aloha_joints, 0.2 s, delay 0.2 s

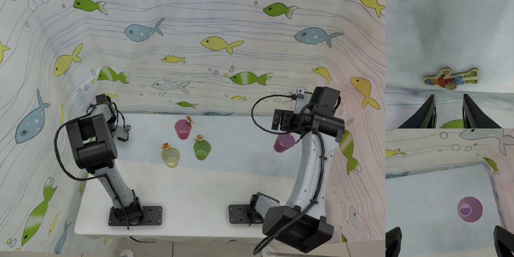R joints -25 67 75 -63 -8 -12, 270 -328 274, 57 -12 -81, -18 -98 1, 97. L joints 19 112 71 -43 -25 104, 327 414 38, -4 42 -91, -99 -10 -1, 31. Camera -108 27 891, 50 -2 -87, -2 -100 2
[0.328, 1.957, 1.241, -0.742, -0.428, 1.818, 0.31, -0.430, 1.161, 1.304, -1.105, -0.136, -0.209, 0.99]

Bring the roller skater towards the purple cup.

[0.329, 1.967, 1.223, -0.721, -0.423, 1.820, 0.32, -0.430, 1.161, 1.304, -1.105, -0.136, -0.209, 1.00]
